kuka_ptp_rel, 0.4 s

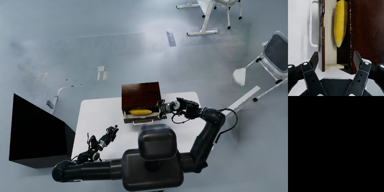R joints 120 -37 -38 93 72 -11 -27, 423 -90 273, 34 48 -81, 92 -1 38, 73. L joints -12 68 -23 -109 14 -4 -32, 348 231 188, 78 -57 -26, 34 3 94, 35. Camera -164 31 1378, 55 -3 -83, -9 -100 -3

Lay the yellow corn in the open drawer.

R: PTP_REL {A1 0.08, A2 -1.88, A3 -0.70, A4 0.16, A5 -1.26, A6 1.46, A7 -1.14}
R: GRIP(73.2)
L: GRIP(36.2)
